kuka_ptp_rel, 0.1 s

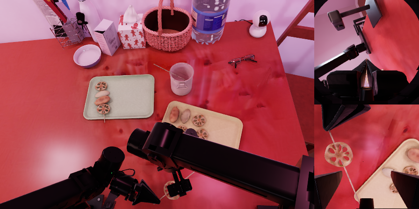R joints 67 110 96 -80 4 138, 137 14 141, 3 -8 -100, 94 35 0, 85. L joints -41 61 9 10 63 147, 50 62 102, -33 -89 -30, 38 17 -91, 1. Camera 2 -4 778, 48 11 -87, 7 -99 -9

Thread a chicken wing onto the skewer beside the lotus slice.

R: PTP_REL {A1 -2.95, A2 1.49, A3 0.00, A4 1.95, A5 -0.35, A6 1.22}
R: GRIP(86.2)
L: GRIP(0.0)
